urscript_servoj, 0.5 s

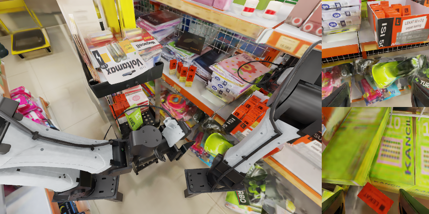R joints -44 102 68 -5 -3 1, 366 -570 129, 59 -50 -63, -68 -73 -5, 54. L joints -76 77 18 43 -12 -3, 121 -120 130, 43 -87 -26, -90 -44 -1, 65. Camera -83 -7 546, 62 -6 -78, -5 -100 3
servoj([-0.7647, 1.7849, 1.1866, -0.0896, -0.0457, 0.0262]) # right
rq_move(115) # right
servoj([-1.3322, 1.3368, 0.3165, 0.7546, -0.2128, -0.0465]) # left
rq_move(86) # left

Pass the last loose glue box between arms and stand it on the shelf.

servoj([-0.7584, 1.8093, 1.2010, -0.1021, -0.0196, 0.0378]) # right
rq_move(83) # left
